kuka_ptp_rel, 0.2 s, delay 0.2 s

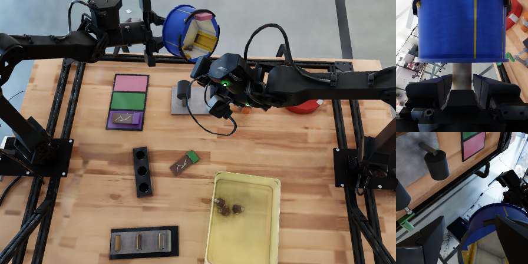R joints -12 99 76 -18 26 -97, 176 -8 214, 56 57 -60, 4 71 71, 49. L joints 51 97 54 29 29 -113, 319 86 226, 34 -91 -22, -54 0 -84, 30. Camera -232 -10 863, 37 3 -93, 4 -100 -1

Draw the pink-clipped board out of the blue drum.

R: PTP_REL {A1 -0.53, A2 -1.02, A3 -2.62, A4 8.08, A5 3.28, A6 -8.98}
R: GRIP(50.0)
L: GRIP(0.0)
